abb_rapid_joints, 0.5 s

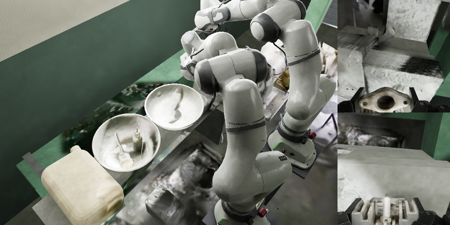R joints -6 34 -15 -91 4 114 -28, 606 -441 133, -19 -3 -98, 11 -99 1, 75. L joints -27 35 -15 -98 -30 147 -115, 537 -292 142, -1 -49 -87, 98 16 -10, 66. Camera -53 671 1070, 44 -48 -76, -74 -67 0
T_ROB_R: MoveAbsJ [-5.9,34.4,-14.8,-91.3,4.2,114.1,-27.7], vmax, fine, tool0;
T_ROB_R: g_MoveTo 75.0;
T_ROB_L: MoveAbsJ [-27.0,34.7,-14.8,-98.3,-30.4,146.6,-115.3], vmax, fine, tool0;
T_ROB_L: g_MoveTo 65.8;

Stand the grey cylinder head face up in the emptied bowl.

T_ROB_R: MoveAbsJ [-3.1,29.5,-14.9,-91.6,3.1,109.3,-25.6], vmax, fine, tool0;
T_ROB_R: g_MoveTo 35.1;
T_ROB_L: MoveAbsJ [-25.7,27.1,-13.6,-102.1,-29.6,142.0,-116.9], vmax, fine, tool0;
T_ROB_L: g_MoveTo 26.1;
